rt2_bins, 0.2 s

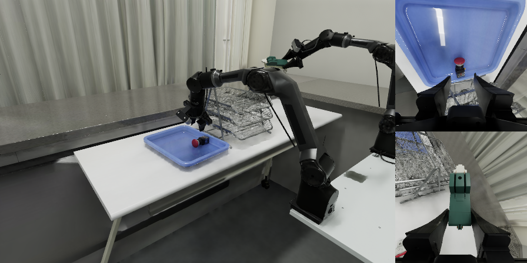R 500 -234 331, 75 33 -57, 66 -48 58, 43. L 495 334 119, 33 -23 -92, 94 10 32, 53. Camera -235 875 472, 74 -55 -39, -60 -80 0

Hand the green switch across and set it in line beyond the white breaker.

0 131 98 91 134 151 127 188 131 131 117 123 131 128 123
